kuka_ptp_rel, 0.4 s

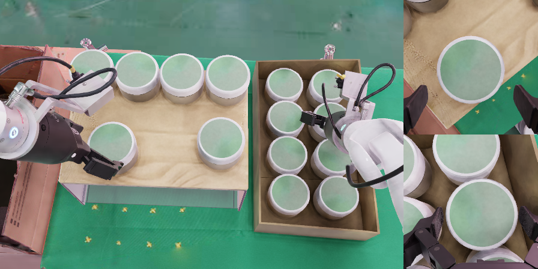R joints 91 -76 -88 34 -122 -44 135, 669 -255 52, 52 -10 -85, -20 -98 0, 96. L joints -121 49 88 -76 86 76 -83, 502 215 254, 26 -22 -94, -64 -77 0, 96. Camera 235 28 969, 39 1 -92, 4 -100 0

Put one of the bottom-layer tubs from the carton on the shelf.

R: PTP_REL {A1 -0.02, A2 -0.08, A3 -0.03, A4 -0.11, A5 -0.02, A6 0.01, A7 -0.08}
R: GRIP(69.8)
L: PTP_REL {A1 0.04, A2 -0.04, A3 0.02, A4 -0.03, A5 0.01, A6 -0.06, A7 0.00}
